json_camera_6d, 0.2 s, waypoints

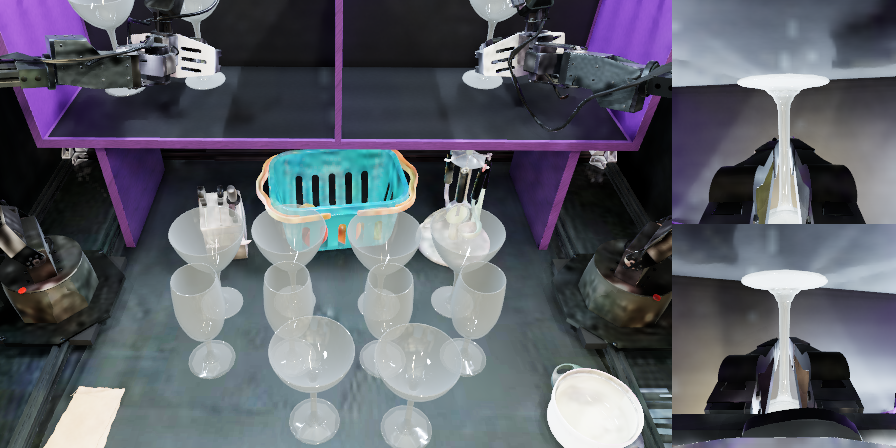R 265 -306 996, -33 -40 85, -94 24 -25, 8. L -234 -302 993, 26 -41 87, -96 -19 20, 4. Camera 745, 1 -75 -66
{"right": {"position": [0.265, -0.306, 0.996], "rotation": [0.102, 0.885, 0.454, -0.938, 0.238, -0.253], "gripper": 0.008}, "left": {"position": [-0.234, -0.302, 0.993], "rotation": [-0.089, 0.892, 0.444, -0.961, -0.194, 0.197], "gripper": 0.004}}

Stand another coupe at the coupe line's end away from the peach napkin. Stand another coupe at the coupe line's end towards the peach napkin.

{"right": {"position": [0.264, -0.305, 0.995], "rotation": [0.102, 0.884, 0.455, -0.937, 0.240, -0.256], "gripper": 0.000}, "left": {"position": [-0.234, -0.302, 0.992], "rotation": [-0.087, 0.891, 0.447, -0.961, -0.192, 0.197], "gripper": 0.000}}
